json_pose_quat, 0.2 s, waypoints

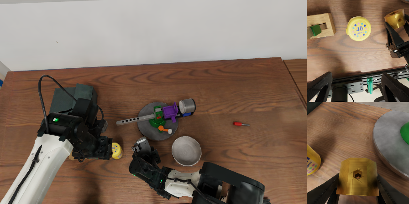R 254 42 46, 75 30 -59, 37 -93 0, 44. L 211 173 189, -4 -13 -99, -11 -99 13, 68. Camera 55 -3 819, 48 -3 -88, -6 -100 -1
{"right": {"position": [0.254, 0.042, 0.046], "rotation": [0.083, -0.876, -0.168, -0.444], "gripper": 0.044}, "left": {"position": [0.211, 0.173, 0.189], "rotation": [0.064, 0.996, -0.057, -0.015], "gripper": 0.068}}

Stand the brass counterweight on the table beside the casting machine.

{"right": {"position": [0.255, 0.044, 0.038], "rotation": [0.084, -0.872, -0.153, -0.457], "gripper": 0.032}, "left": {"position": [0.213, 0.167, 0.181], "rotation": [0.058, 0.997, -0.042, -0.030]}}
